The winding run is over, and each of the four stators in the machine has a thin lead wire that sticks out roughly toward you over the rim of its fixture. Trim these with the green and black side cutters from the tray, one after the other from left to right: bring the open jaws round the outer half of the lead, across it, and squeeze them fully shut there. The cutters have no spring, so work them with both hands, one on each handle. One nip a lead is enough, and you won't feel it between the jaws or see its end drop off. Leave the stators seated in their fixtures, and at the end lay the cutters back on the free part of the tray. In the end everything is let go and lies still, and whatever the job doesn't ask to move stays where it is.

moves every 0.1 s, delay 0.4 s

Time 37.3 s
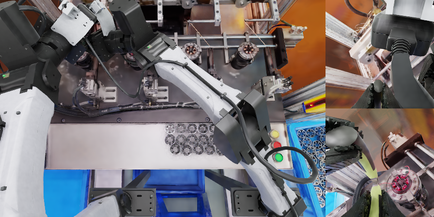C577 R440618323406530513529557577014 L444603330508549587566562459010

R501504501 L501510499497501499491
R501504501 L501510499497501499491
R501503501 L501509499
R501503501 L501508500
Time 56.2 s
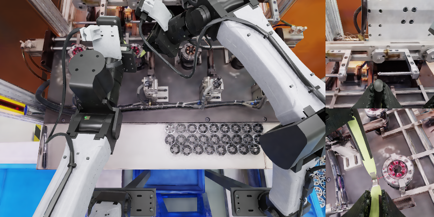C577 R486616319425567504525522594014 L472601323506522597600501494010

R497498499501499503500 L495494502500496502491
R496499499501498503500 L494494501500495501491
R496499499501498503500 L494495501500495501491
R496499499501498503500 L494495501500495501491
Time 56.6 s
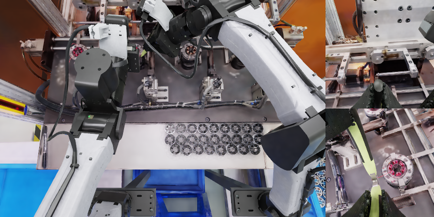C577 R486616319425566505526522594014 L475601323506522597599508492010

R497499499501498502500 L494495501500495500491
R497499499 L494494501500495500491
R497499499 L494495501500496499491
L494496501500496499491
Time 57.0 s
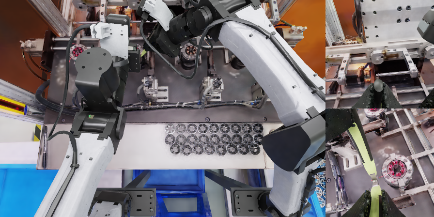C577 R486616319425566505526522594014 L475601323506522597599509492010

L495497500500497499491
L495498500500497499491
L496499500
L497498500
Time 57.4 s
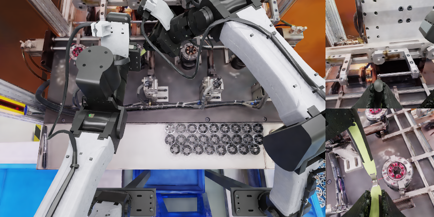C577 R486615320423564505525523594014 L475600323504523597599510493010

L497498500
L497499500
L498499500
R501502499 L498499500
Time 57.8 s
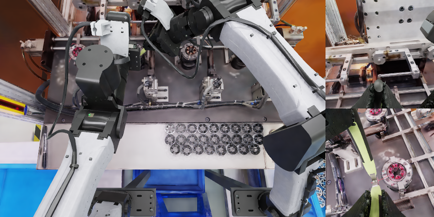C577 R486615320423564505524522594014 L475600323504523597599510494010

L499499500
hold
hold
hold
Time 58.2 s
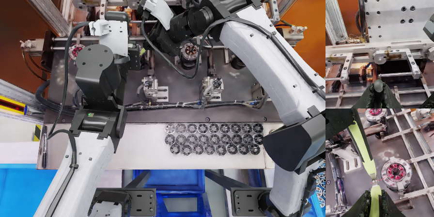C577 R486615320423564505524522595014 L474600323503523597600509495010

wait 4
R500501498 L505499500499500509491
R499501498498500499500 L510499499498500516491
R499500498 L509499500498500516491
R499500498 L508500500498500514491
R498502499 L506503500498500511491
R498504498497500499500 L507505500497500510491
R499503499497500499500 L507505501497500509491
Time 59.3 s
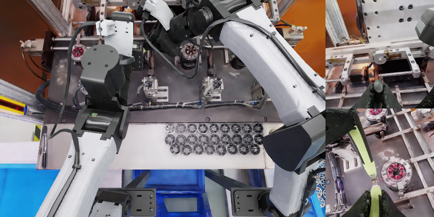C577 R486615320423564505524521595014 L476599323501523597599516495010

R499504499496500500500 L507506501497500509491
R498506499496500500500 L507509501496500508491
R498509498495500500500 L505512501496500506491
R497509499495500501500 L503512502496500504491
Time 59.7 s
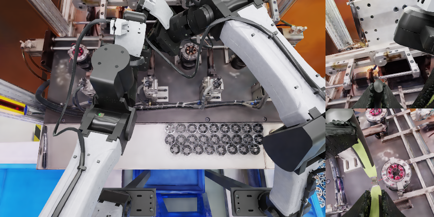C577 R486614320424565506524520595014 L479598323500522598597525494010

R498508500496500501500 L502511502496500503491
R499507500496500501500 L502511502497500502491
R500505501 L503508503498501502491
R501503501 L504507503
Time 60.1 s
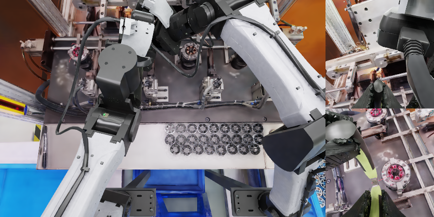C577 R486613320424565506524519595014 L481597322498522598595531495010

R501502501 L504505503
L503502502
R501498501 L502501501
R501498501 L502500501
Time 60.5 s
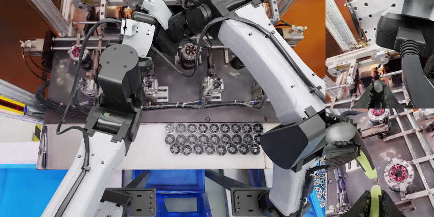C577 R485615319424564503522522595014 L481599322497524597594533495010

R501498501 L502500501
R501498501
R501497500
R500498500
R500498500
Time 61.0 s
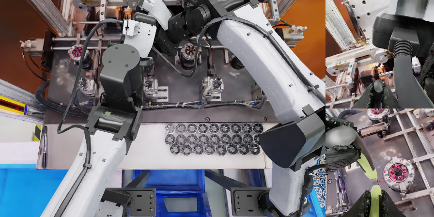C577 R485615319424565503523523595014 L481600323497524597594534494010

R501495500 L500497501500500499491
R503493500500501501500 L501495501499501498491
R509486501499503502500 L504487503499502495491
R515479501498504503500 L508480504498503493491
R522476501498505504500 L514478505497505489491
R530474501499506504500 L520477504498505486491
R535478500500506503500 L524481503498506484491
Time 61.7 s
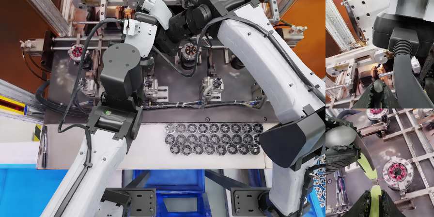C577 R486615320424565503524523594014 L481600323497525597594534494010

R535484499500506503500 L525486502498506484491
R534489498500506504500 L524491503497505485491
R534491498500505504500 L525494503497505486491
R536491498500505504500 L527493504497505485491
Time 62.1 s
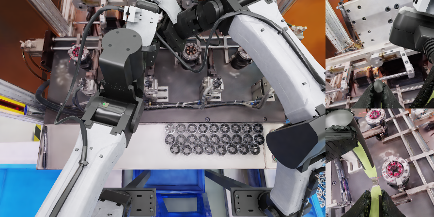C577 R491611321421561504526527592014 L485595325501528596595529490010

R537489498501505505500 L528491504497505485491
R541489497501506506500 L531491504496506484491
R544490497501506506500 L534491505496506483491
R545491497501507506500 L535491506496506484491
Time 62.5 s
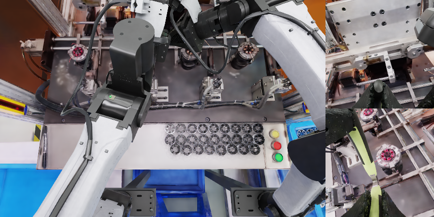C577 R501611321420559508532531590014 L492595326509531595597519485010

R541493497501506505500 L532493505496505485491
R534495496501504504500 L527494504497505487491
R527499496502503503500 L522496502498504490491
R522502495502503503500 L519498501498504493491
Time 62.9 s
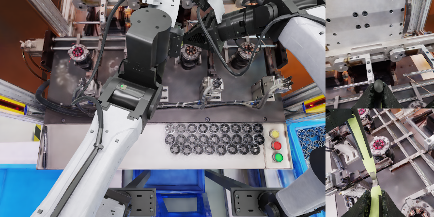C577 R514610321418556513537535586014 L501594329517534593598507480010

R520504494502503502500 L518499500499504495491
R516501495502502502500 L515496501500504496491
R511500496503501501500 L511494500501503497491
R509500496503501500500 L509494500502503497491
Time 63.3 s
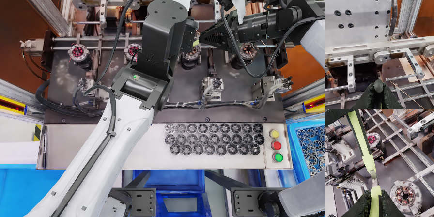C577 R524610322417552517541537583014 L509595330522535591597498477010

R508502496503501500500 L509495500502503498491
R509503496503501500500 L509496499502503498491
R508504495503501499500 L509497499502503498491
R507504495503500499500 L508497498502503499491
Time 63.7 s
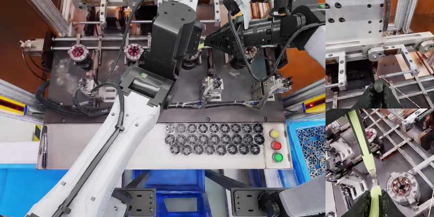C577 R527613321416551518542540582014 L512598331524537590597497475010

R506502495503500499500 L507495498503503499491
R505501495504500499500 L506494498503503498491
R505500495504500499500 L506493498503503498491
R505500495503500498500 L506494498503503498491
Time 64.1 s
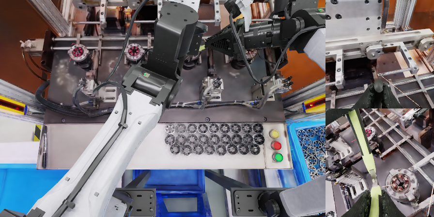C577 R528615321416551518542541581014 L513600331524539589597498475010

R505500495503500498500 L506493498503503498491
R505500495503500498500 L506493498503502498491
R505500496503500498500 L505494498503502498491
R502500496503499498500 L503494499502502498491
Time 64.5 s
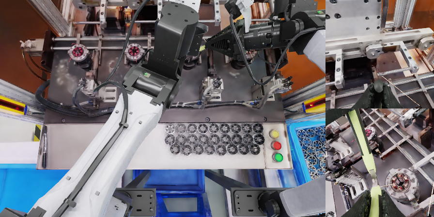C577 R528615321415550519542541581014 L513600331524539589597498474010

R500500497502499498500 L500494500
R499501497 L499494500
R500501498 L499495500
R500501498 L498495499
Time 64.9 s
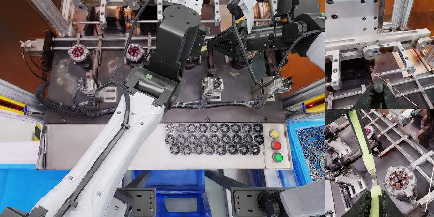C577 R529615320416550520544540581014 L514600330526538589596498473010

R500502498 L498495500
R500502498 L498496499
R500502498 L499496499
R499502499 L499496499
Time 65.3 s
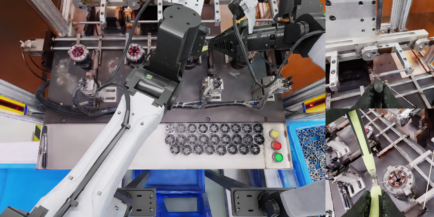C577 R530615320417551521544539581014 L515599330527537589596497472010

R499502499 L500496499
R499502499 L500496499
R500502499 L499496499
R499502499 L499496499
